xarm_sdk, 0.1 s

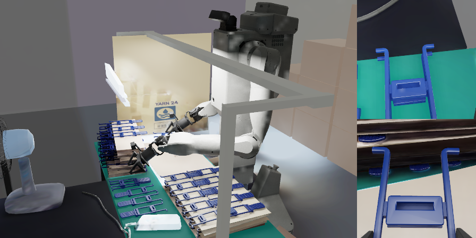R 362 -208 154, 81 -18 -55, -20 -98 1, 57. L 647 46 102, 80 -10 -59, -11 -99 0, 86. Camera 950 1645 960, -31 -89 -34, -94 33 0
right.set_servo_cartesian([361.9, -208.4, 154.2, 178.7, -56.3, -10.6])
right.set_gripper_position(535)
left.set_servo_cartesian([647.3, 45.7, 102.2, 179.5, -54.1, -6.2])
left.set_gripper_position(813)

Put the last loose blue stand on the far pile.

right.set_servo_cartesian([399.7, -185.5, 193.0, 180.2, -57.7, -10.8])
right.set_gripper_position(284)
left.set_servo_cartesian([647.4, 45.5, 102.5, 179.5, -54.1, -6.2])
left.set_gripper_position(830)
